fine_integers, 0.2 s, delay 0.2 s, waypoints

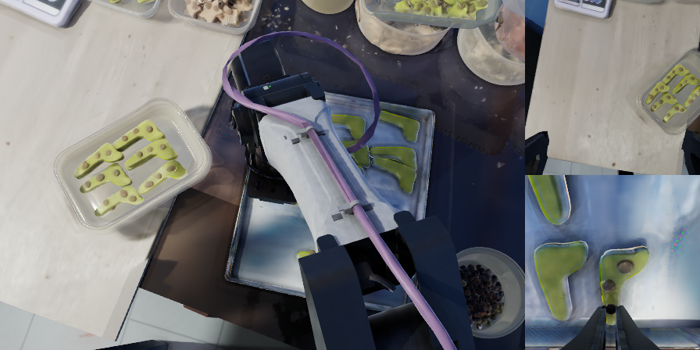R 349 -53 37, -1 -1 -100, -100 -4 1, 6. L 278 300 328, 47 2 -88, 2 -100 -1, 90. Camera 156 -74 756, 26 6 -96, 21 -98 0
34938,-5277,3742,22561,-21651,-66,587,27785,29978,32815,-30326,-288,-7609,8960

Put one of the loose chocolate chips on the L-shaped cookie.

34972,-4510,3402,22591,-21649,-199,224,27780,29976,32818,-30326,-284,-7610,8960
